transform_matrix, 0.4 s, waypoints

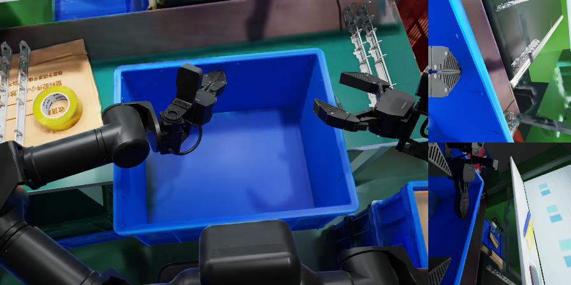R 402 -203 387, 62 72 -31, 65 -69 -31, 108. L 533 -4 239, 75 -42 -51, -49 -87 0, 0. Camera 37 37 1091, 35 -2 -94, -9 -100 -2
right matrix: 0.439 0.650 0.620 0.402 0.004 -0.692 0.722 -0.203 0.899 -0.314 -0.306 0.387; gripper: 0.108
left matrix: 0.443 -0.492 0.749 0.533 -0.255 -0.870 -0.421 -0.004 0.860 -0.004 -0.511 0.239; gripper: 0.000

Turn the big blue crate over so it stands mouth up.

right matrix: 0.437 0.651 0.620 0.402 0.005 -0.691 0.722 -0.203 0.900 -0.312 -0.305 0.387
left matrix: 0.444 -0.488 0.752 0.544 -0.253 -0.873 -0.417 -0.006 0.860 -0.005 -0.511 0.236
